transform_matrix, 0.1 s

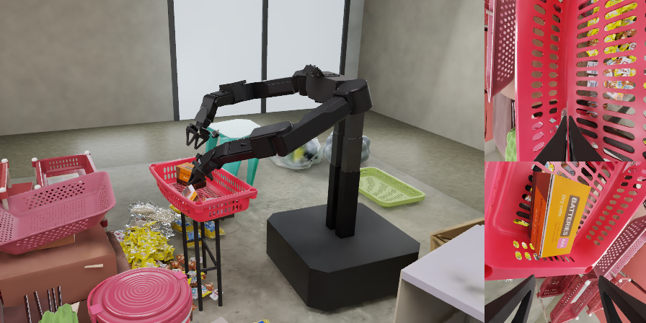R 589 -214 170, 50 18 -85, 64 58 50, 69. L 661 20 78, 65 -26 -71, -76 -16 -64, 2. Camera 1013 1695 797, -31 -89 -34, -94 33 0
right matrix: -0.586 0.637 0.501 0.589 0.791 0.584 0.183 -0.214 -0.176 0.503 -0.846 0.170; gripper: 0.069
left matrix: -0.050 -0.755 0.654 0.661 -0.952 -0.162 -0.260 0.020 0.302 -0.635 -0.711 0.078; gripper: 0.002

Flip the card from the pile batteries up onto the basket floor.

right matrix: -0.586 0.637 0.500 0.589 0.791 0.585 0.182 -0.214 -0.177 0.502 -0.846 0.169; gripper: 0.070
left matrix: -0.054 -0.753 0.656 0.662 -0.951 -0.161 -0.264 0.020 0.305 -0.638 -0.707 0.070; gripper: 0.000
